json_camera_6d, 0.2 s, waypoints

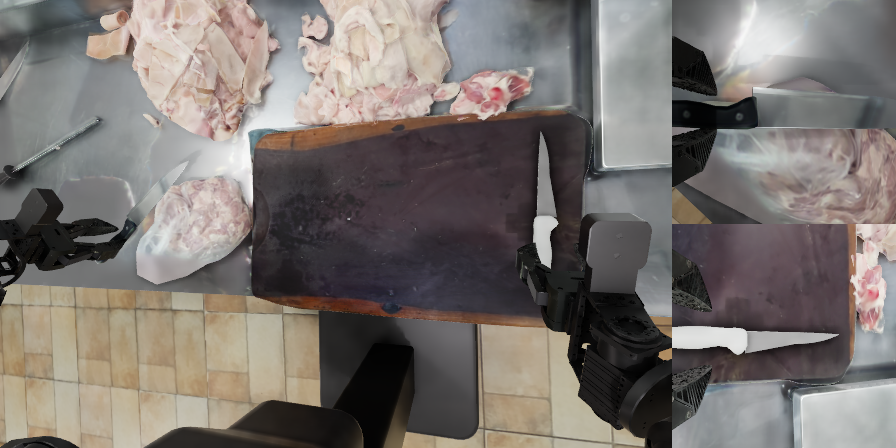R 324 36 556, 28 -39 88, 96 1 -30, 51. L -481 27 827, 37 -8 92, 67 72 -20, 31. Camera 750, -30 1 -95
{"right": {"position": [0.324, 0.036, 0.556], "rotation": [-0.107, -0.923, -0.370, 0.955, 0.009, -0.296], "gripper": 0.051}, "left": {"position": [-0.481, 0.027, 0.827], "rotation": [0.647, -0.692, -0.322, 0.666, 0.718, -0.204], "gripper": 0.031}}

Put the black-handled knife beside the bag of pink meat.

{"right": {"position": [0.324, 0.037, 0.556], "rotation": [-0.107, -0.923, -0.371, 0.955, 0.008, -0.296], "gripper": 0.052}, "left": {"position": [-0.511, 0.023, 0.836], "rotation": [0.630, -0.707, -0.321, 0.683, 0.701, -0.203], "gripper": 0.000}}
